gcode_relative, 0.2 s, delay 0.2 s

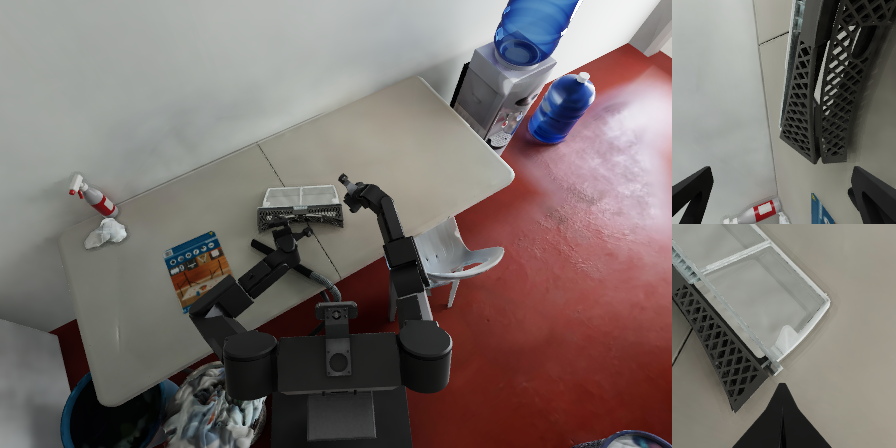R 628 -63 139, 44 45 -78, 75 -66 4, 0. L 528 198 129, 86 33 -39, -38 -10 -92, 93. Camera -113 2 1361, 46 -1 -89, -5 -100 -1

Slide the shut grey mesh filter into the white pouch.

T1 G91 G1 X-0.1 Y0.2 Z0.0
T2 G91 G1 X0.4 Y0.1 Z-0.2 A0.0 B0.0 C0.0 S94.1
